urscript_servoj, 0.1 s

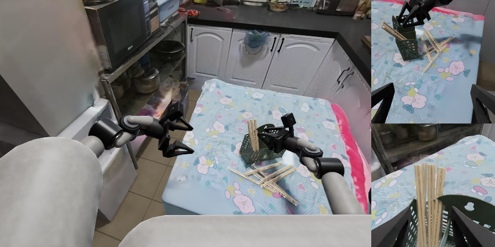R joints 15 26 15 -102 13 11 -49, 556 -262 174, 75 57 -33, 59 -81 -7, 46. L joints 2 52 -13 -129 18 16 -64, 433 43 283, 1 -89 -45, -100 0 -1, 89. Torso joints 623. Base. Camera 64 58 730, 70 0 -71, 0 -100 0
servoj([0.2671, 0.4620, 0.2566, -1.7829, 0.2326, 0.1866, -0.8525]) # right
rq_move(124) # right
servoj([0.0387, 0.9060, -0.2198, -2.2451, 0.3088, 0.2712, -1.1192]) # left
rq_move(3) # left
set_torso([0.623])
set_base([0.000, 0.000, 0.0000])

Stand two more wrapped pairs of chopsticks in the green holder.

servoj([0.2780, 0.5423, 0.2665, -1.7933, 0.2134, 0.1718, -0.9168]) # right
rq_move(118) # right
